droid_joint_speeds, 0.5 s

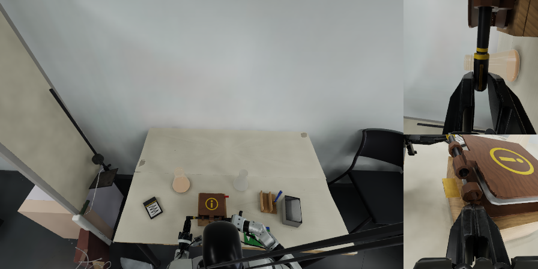R joints -8 -52 18 -32 24 16 39, 233 -44 93, 38 86 -35, 92 -31 24, 0. L joints 22 37 -34 -36 71 31 26, 236 125 101, 98 -16 10, 10 -1 -100, 13. Camera -116 59 1077, 68 0 -73, -1 -100 -1

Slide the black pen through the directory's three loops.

[0.00, 0.00, 0.00, 0.01, 0.00, 0.00, 0.00, 1.00, -0.07, -0.23, -0.20, 0.05, 0.31, 0.09, -0.17, 1.00]
